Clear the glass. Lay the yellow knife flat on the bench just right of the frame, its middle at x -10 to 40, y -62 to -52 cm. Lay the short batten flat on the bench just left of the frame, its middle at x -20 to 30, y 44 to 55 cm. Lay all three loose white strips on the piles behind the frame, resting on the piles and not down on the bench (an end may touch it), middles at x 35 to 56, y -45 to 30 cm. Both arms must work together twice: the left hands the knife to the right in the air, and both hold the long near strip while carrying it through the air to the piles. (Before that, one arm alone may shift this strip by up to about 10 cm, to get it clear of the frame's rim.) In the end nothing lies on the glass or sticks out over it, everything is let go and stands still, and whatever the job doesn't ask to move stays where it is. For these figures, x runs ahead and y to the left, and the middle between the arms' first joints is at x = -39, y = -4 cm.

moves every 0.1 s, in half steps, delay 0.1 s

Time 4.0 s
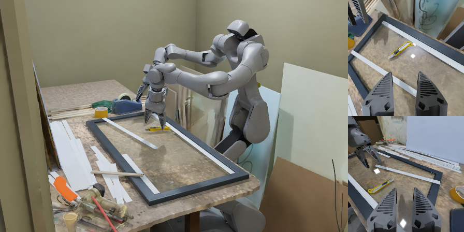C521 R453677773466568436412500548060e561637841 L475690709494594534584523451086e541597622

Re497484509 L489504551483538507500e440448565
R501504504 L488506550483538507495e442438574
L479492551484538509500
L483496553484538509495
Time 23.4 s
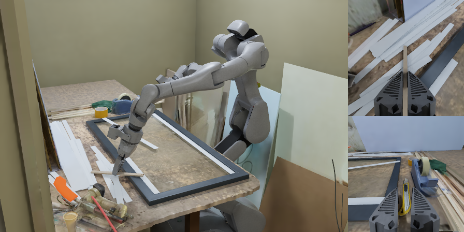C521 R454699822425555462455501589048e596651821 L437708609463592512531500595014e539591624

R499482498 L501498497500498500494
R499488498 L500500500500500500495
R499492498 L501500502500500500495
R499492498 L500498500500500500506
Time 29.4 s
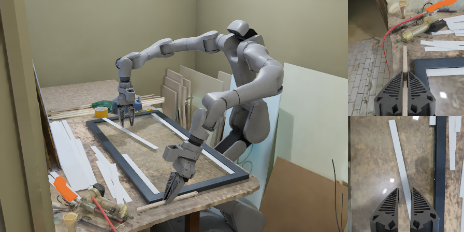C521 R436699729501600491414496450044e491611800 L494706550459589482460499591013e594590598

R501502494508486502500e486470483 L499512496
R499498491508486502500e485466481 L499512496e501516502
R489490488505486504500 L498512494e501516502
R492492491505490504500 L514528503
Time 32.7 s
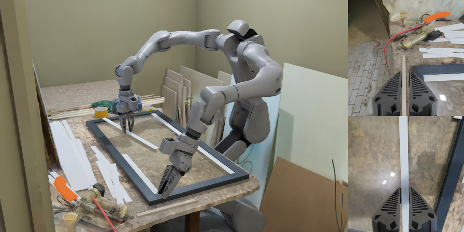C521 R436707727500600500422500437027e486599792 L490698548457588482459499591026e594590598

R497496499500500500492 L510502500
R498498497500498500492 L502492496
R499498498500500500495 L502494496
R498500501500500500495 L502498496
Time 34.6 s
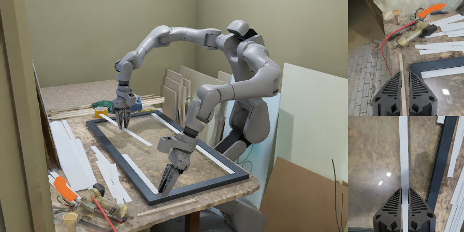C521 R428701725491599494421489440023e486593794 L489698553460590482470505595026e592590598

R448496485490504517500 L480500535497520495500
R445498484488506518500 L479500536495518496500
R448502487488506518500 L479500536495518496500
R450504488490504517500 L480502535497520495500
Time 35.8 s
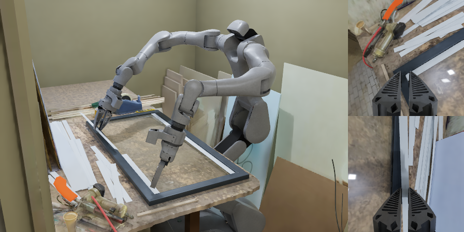C521 R393698715452584474428446456023e488603797 L479698569464592487509518598026e584590598

R446504488490506517500 L480500535495520496500
R448506487490506517500 L480498535497518495500
R449506486490506517500 L479498536497518495500
R448506487490506517500 L478496535495520496500
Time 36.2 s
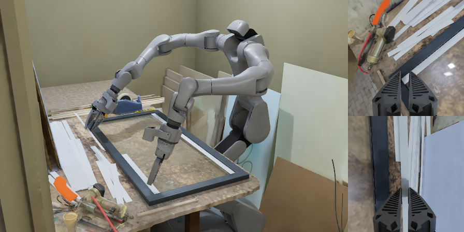C521 R381697712441575470434434464023e489608795 L476699575466593488522521595026e580590599

R448506485490504517500 L479498536495520496500
R448506485490504517500e510550479 L477496537495520496500
R451510485491504516500e511550473 L477496537495520496505
R460524491492504513500 L476496536496520498505
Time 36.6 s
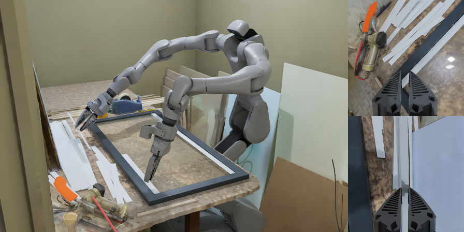C521 R369696709431564467442423472023e490615790 L474699580468594488535524591028e576589600

R464526486494502509500 L476496536498520497500
R465528485 L477498537497520495500
R470530484 L476496536495520496500
R475530485 L478496535495520496500
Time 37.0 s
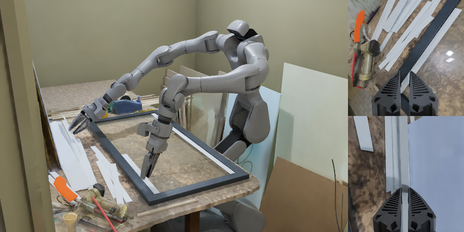C521 R360700707428560466446420475023e491622781 L470699586470595489549525584030e571588601

R489530488 L479496536496520498500
R499528491 L477496537496520498500
R504522495 L479498536495520496500
R503516498 L477498537497522495500
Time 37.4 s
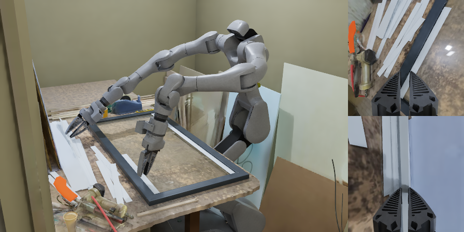C521 R359704705428560466445420475023e493625774 L467699592471595489560527575030e567587603

R504510499500500500514 L479496536497522495500
R503508501500500500512 L478496535495520496500
R503506501500500500508 L478498535495520496500
R504506499 L480498535495520496500
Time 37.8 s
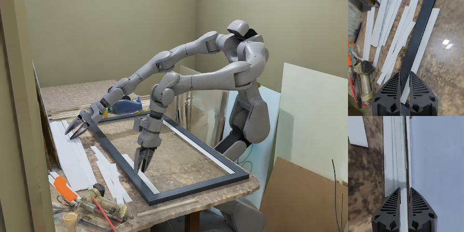C521 R359704705428560466446420475033e493626774 L463699598473596489570527566030e562585605

R506500501 L479498534495520496500
R508496502 L480498535497520495500
R515478504 L480498535497520495500
R520462508 L481498532495520496500
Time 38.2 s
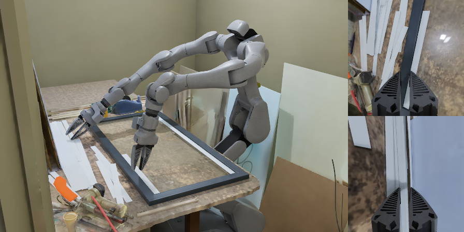C521 R361703705428560466445420475033e492624778 L460698603475596489578527556030e558584607

R523452513 L483500531495518496500
R522452514 L486500529497514495500
R518460512 L489498522498512497500
R515470511 L491498516499510498500
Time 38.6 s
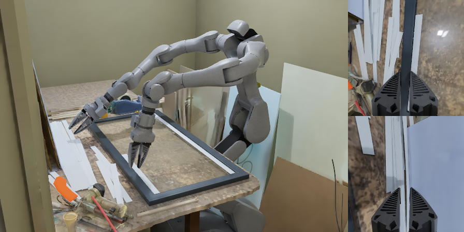C521 R366694707428560466446420475033e490618789 L457698607476596488584526547030e554583610

R516474509 L496502512499506498500
R515478507 L498502511
R512482507e504498517 L498502508499504498500
R509488506e503502512 L499502506
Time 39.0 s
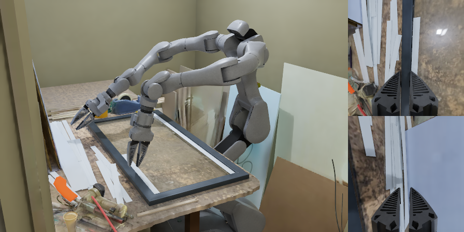C521 R368690708427560466446420475033e490616793 L457698609477596488585526545030e553583611

R511496505 L500502507500504500500
R511498505 L500502507
R508494502 L500502507501504497500
R507488503 L499502506
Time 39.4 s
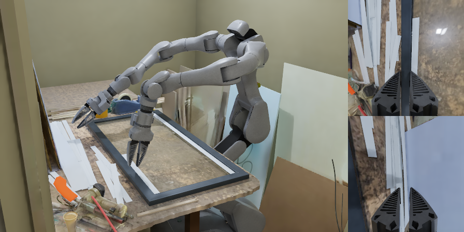C521 R369689709428560466445420475033e491615795 L456698609477597488586526544030e553583611

R506488501 L497500507e500506500
R503494501 L501502504
L506508505
L507508503
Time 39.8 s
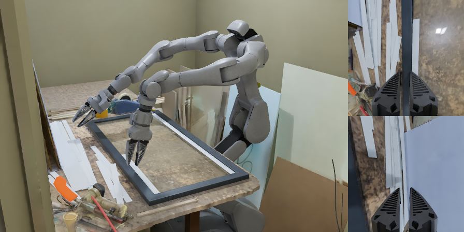C521 R370688709428560466445420475033e491615796 L456698610477597488586526543030e552583611

L504506502
L502504503
L502502503
hold
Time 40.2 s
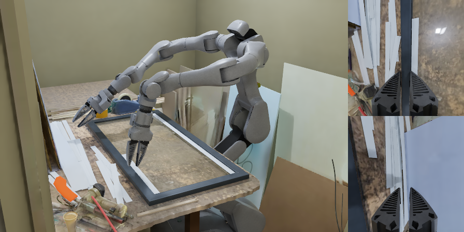C521 R370688709428560466445420475033e491614796 L456698610477597488587525543030e552584611

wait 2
R508500494501500497500e499496498
R527504476499498491500e495488496
R559512452498496482500e492478491
R594516428497494475500e487468485
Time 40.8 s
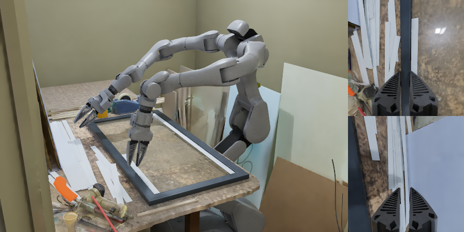C521 R376690706432565465440424475033e490612795 L456698610477597489587525543030e552584611

R625518417500490468500e485458481
R657520417503488462500e484448480
R686522431508488456500e483440478
R712524456513486452500e485432479
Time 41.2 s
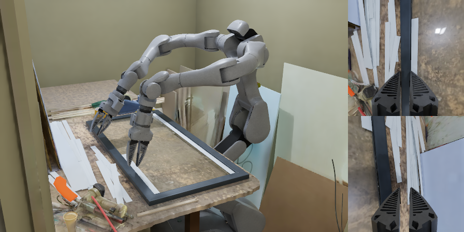C521 R407697692456582464423444468033e487603792 L456698610477597489587525543030e552584611

R731524487519486450500e486426480
R739516523527488450500e491422480
R741506558532490451500e494422480
R732496591536492454500e499424484
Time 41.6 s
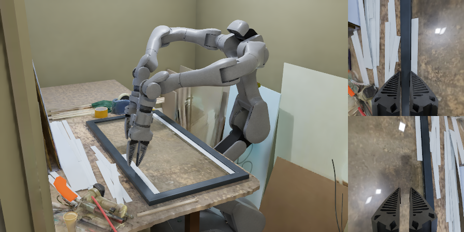C521 R463703700497598482412489455033e485587788 L456698610477597489587525543030e552584611

R715486612537494458500e502426489
R689472620536496461500e505430489
R661464618535498466500e506438491
R628462602531500474500e507450493
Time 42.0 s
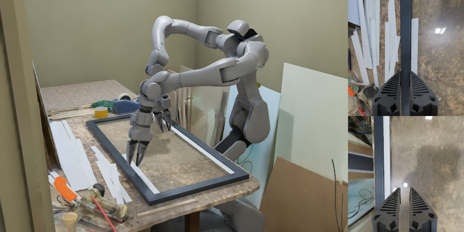C521 R498700721522597504414522455033e486577787 L456698610477597489587525543030e552584611

R594468581524500481500e507462495
R556478549514500488500e504476499
R522490519505500497500e503488501
R505496504
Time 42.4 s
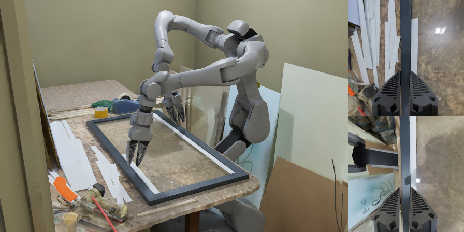C521 R511695733531594515416534458033e487571786 L456698610477597489587525543030e552584611

hold
hold
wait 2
R503508501 L502506499
R502516499 L502512499
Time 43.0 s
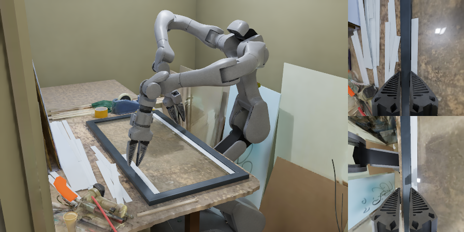C521 R511696733530594515416534458033e486571786 L456699610478597489587525543030e552584611

R504528499 L502522499
R504532499 L500524500
R501530497 L500522500
R499520496 L498514501
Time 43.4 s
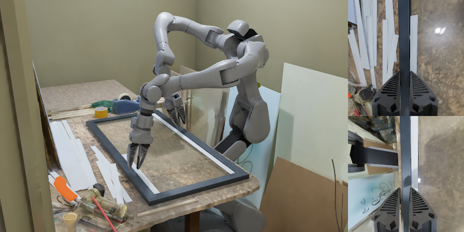C521 R512700733531594516416534458033e486574785 L457703610478597489587525543030e552586611

R498518497 L500512500
R496518498 L498510501
R495518496 L498510501
R497516495 L498510501
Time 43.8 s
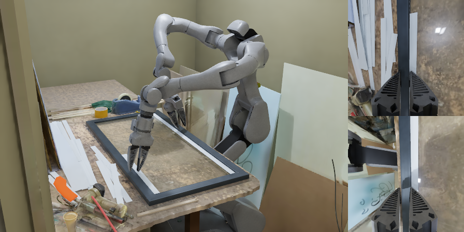C521 R512703733531594516416534458033e486576784 L457705610478597488587525543030e552587611

R497512495 L498506501
R495512496 L498506501
R495514496 L498508501
R495510496 L498508501
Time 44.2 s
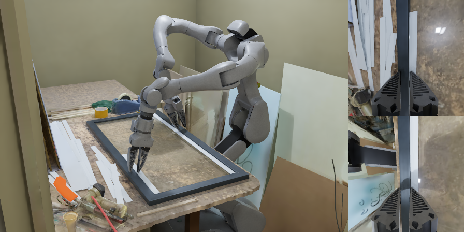C521 R512705733531594516416534458033e485577784 L457706610478597488587525543030e551588612

R495508496 L498504501
R495506496 L498504501
R495506496 L498504501
R495506496 L498504501
R495504496
R495504496
R495504496
R495504496
R495504496
R495504496
R495504496
R495504496
R495504496
R495504496
R495504496 L501504502
R492504496 L502504503
R488504493 L505504504
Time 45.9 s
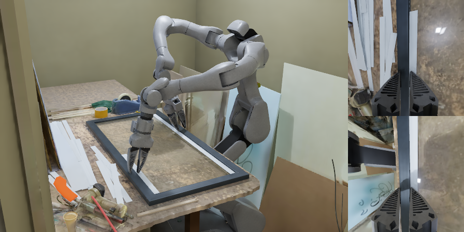C521 R512705733531594516416535458033e485577784 L456706610477597488587526543031e552588611

R484504491 L511504505
R482504491 L513504505
R480506489 L516504506
R480506489 L516506506
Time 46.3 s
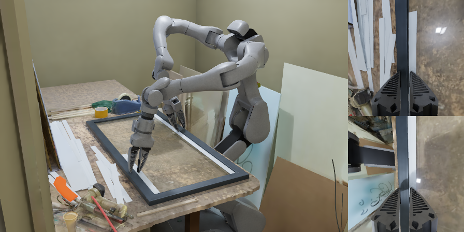C521 R511705732531594516416535458033e485577783 L458706611477597488587526542031e553588611

R480506489 L516506506
R478506489 L516506506
R476506490 L518506505
R476506490 L518506505
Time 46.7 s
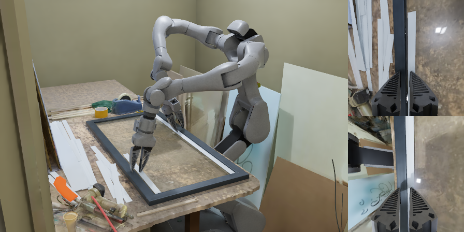C521 R509705731532593516416535458033e485578782 L459706612476596488587526542031e554588610

R476506490 L518508505
R476506490 L518508505
R476506490 L519508506
R479506490 L519508506
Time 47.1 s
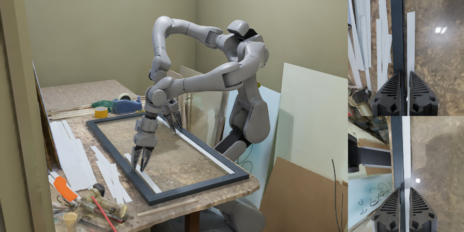C521 R505705730530594515416534458033e485578781 L461706613476596488587527542031e555588609

R487504492 L520508508
R488502493 L522506507
R488498493 L521504505
R489494495498500504500 L518500505
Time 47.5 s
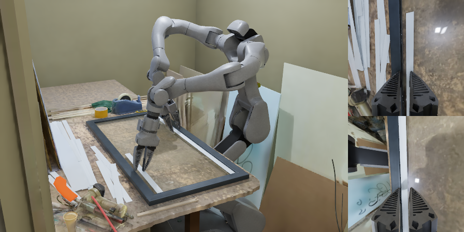C521 R504705729531594515416534458033e485577781 L463706614476596488587527542031e556587608

R489490495496500508500 L515494504502500496500
R495492496491500518500 L511494502507500488500
R497498495485500527500 L503494501509500482500
R500500500483500531496 L497494502510500476500
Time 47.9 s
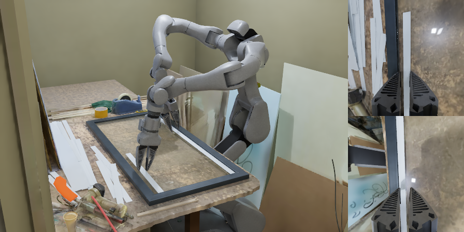C521 R502705728516598508412518456033e486576786 L467706614487599493589515543031e552586611

R500500500483500531500 L496496505514500474500
R501500502487500523500 L495498506513500479500
R503500501491500516500 L493498505507500485500
R504502499496500508500 L496500505503500493500
